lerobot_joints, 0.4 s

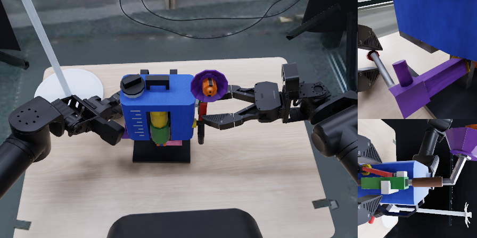R joints -31 -46 33 -86 -44 4 67, 500 -89 190, 7 98 -20, 100 -7 0, 55. L joints -51 39 -60 -69 -39 -15 -22, 646 117 29, 66 -51 -55, -38 41 -83, 31. Camera 19 0 906, 54 -3 -84, -5 -100 0
{"right_j1.pos": -31.0, "right_j2.pos": -46.3, "right_j3.pos": 33.0, "right_j4.pos": -85.8, "right_j5.pos": -44.0, "right_j6.pos": 3.6, "right_j7.pos": 67.0, "right_grip.pos": 51, "left_j1.pos": -51.1, "left_j2.pos": 38.6, "left_j3.pos": -59.9, "left_j4.pos": -68.8, "left_j5.pos": -38.6, "left_j6.pos": -15.2, "left_j7.pos": -22.4, "left_grip.pos": 28}

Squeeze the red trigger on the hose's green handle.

{"right_j1.pos": -31.0, "right_j2.pos": -46.3, "right_j3.pos": 33.0, "right_j4.pos": -85.8, "right_j5.pos": -44.0, "right_j6.pos": 3.6, "right_j7.pos": 67.0, "right_grip.pos": 56, "left_j1.pos": -51.0, "left_j2.pos": 38.9, "left_j3.pos": -59.7, "left_j4.pos": -69.5, "left_j5.pos": -38.4, "left_j6.pos": -14.3, "left_j7.pos": -22.7, "left_grip.pos": 30}
